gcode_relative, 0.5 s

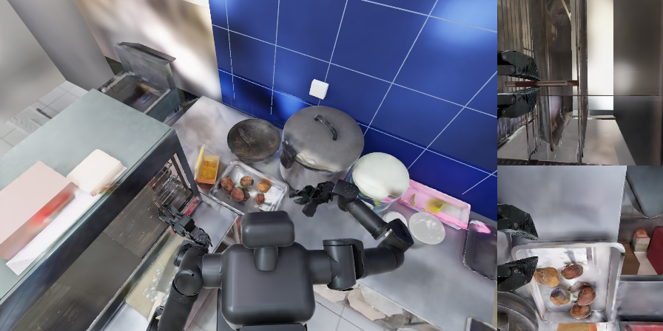R 434 -189 151, 28 48 -83, 46 69 55, 27. L 319 438 341, 61 79 -1, 79 -61 -1, 10. Camera -171 39 1419, 55 0 -84, -3 -100 -2

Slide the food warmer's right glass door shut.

T1 G91 G1 X0.0 Y0.0 Z0.0 A0.0 B0.0 C0.0 S27.8
T2 G91 G1 X98.8 Y-64.6 Z0.6 A0.4 B-0.1 C-6.6 S0.0
